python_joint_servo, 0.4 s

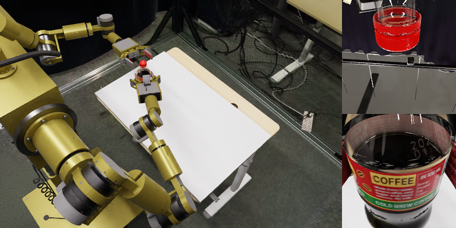R joints -69 69 -162 117 -1 -37 -151, 479 15 276, 47 81 -35, 86 -51 -1, 62. L joints -125 -87 118 -56 -124 78 -83, 481 17 359, -13 -96 26, 99 -14 0, 81. Camera -60 -743 1263, 40 43 -81, 74 -67 1
right.servo_j([-1.203, 1.209, -2.819, 2.049, -0.010, -0.653, -2.628])
right.gripper.move(0.062)
left.servo_j([-2.173, -1.522, 2.063, -0.975, -2.159, 1.359, -1.445])
left.gripper.move(0.081)

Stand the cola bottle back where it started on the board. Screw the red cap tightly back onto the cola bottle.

right.servo_j([-1.221, 1.204, -2.808, 2.042, -0.029, -0.632, -2.626])
right.gripper.move(0.021)
left.servo_j([-2.173, -1.521, 2.063, -0.979, -2.161, 1.357, -1.447])
left.gripper.move(0.083)
